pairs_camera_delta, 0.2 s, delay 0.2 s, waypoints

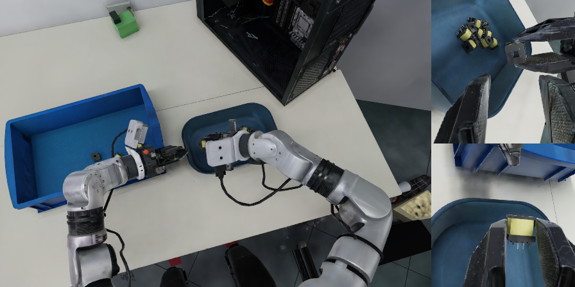R -23 2 681, -78 -2 62, -11 -98 -17, 15. L -78 16 665, 84 -28 47, 51 11 -85, 32. Camera 761, 0 -37 -93

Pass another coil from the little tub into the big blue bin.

R: position x=-7 y=+1 z=-6 rotation rx=+3.1 ry=-1.8 rz=-4.7 grip=-15 | L: position x=+12 y=-3 z=+0 rotation rx=+0.6 ry=+2.6 rz=+0.2 grip=+1
